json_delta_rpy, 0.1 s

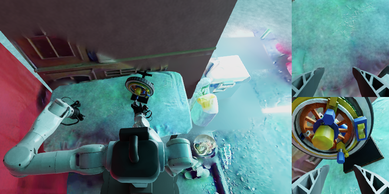R 475 -8 128, 94 5 -35, -22 -68 -70, 45. L 350 380 213, 26 -22 -94, -64 -77 0, 51. Camera -169 -33 1320, 50 -3 -86, -5 -100 0

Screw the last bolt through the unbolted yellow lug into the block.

{"right": {"position": {"x": -2.2, "y": -0.3, "z": 1.2}, "grip": 0.55}, "left": {"grip": 0.63}}
